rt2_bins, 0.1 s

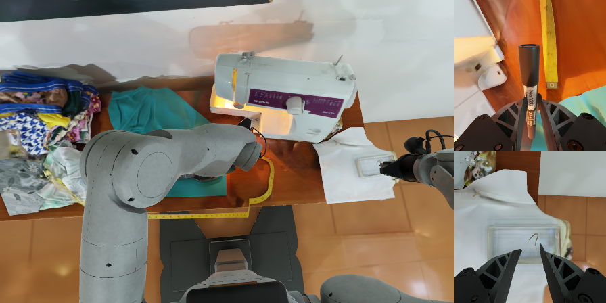R 298 -494 107, 26 1 -97, 4 -100 0, 31. L 445 -51 44, 41 -4 -91, -74 58 -35, 16. Camera 176 0 929, 24 -2 -97, -9 -100 0

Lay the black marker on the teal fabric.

0 128 128 128 128 128 128 156 128 128 128 128 128 128 255
